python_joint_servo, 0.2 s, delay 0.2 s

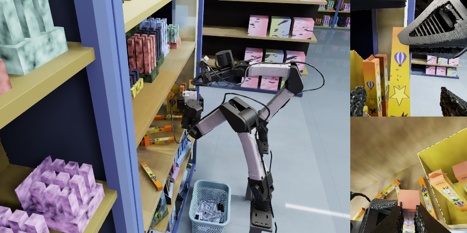R joints -4 62 57 -15 -22 32, 367 -193 189, 90 30 -31, 6 -79 -60, 13. L joints -31 114 65 65 51 -13, 363 -146 140, 11 -98 18, -99 -10 3, 77. Camera 147 1055 783, 21 -82 -53, -97 -24 0
right.servo_j([-0.073, 1.076, 1.000, -0.258, -0.377, 0.558])
right.gripper.move(0.013)
left.servo_j([-0.547, 1.994, 1.136, 1.136, 0.888, -0.235])
left.gripper.move(0.077)

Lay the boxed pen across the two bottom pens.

right.servo_j([-0.073, 1.076, 1.003, -0.255, -0.390, 0.569])
right.gripper.move(0.000)
left.servo_j([-0.554, 1.985, 1.157, 1.106, 0.883, -0.223])
left.gripper.move(0.078)
